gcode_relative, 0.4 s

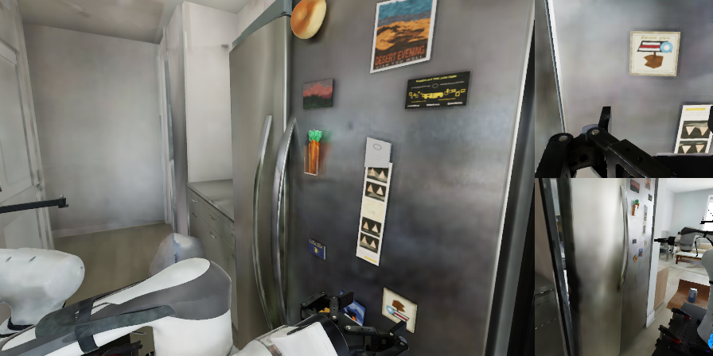R 537 -487 1138, 100 6 0, -6 100 -1, 88. Camera 187 -719 1416, 51 84 -16, 85 -52 1

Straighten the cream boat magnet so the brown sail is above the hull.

G91 G1 X0.2 Y0.3 Z0.0 A0.0 B0.0 C0.0 S87.6
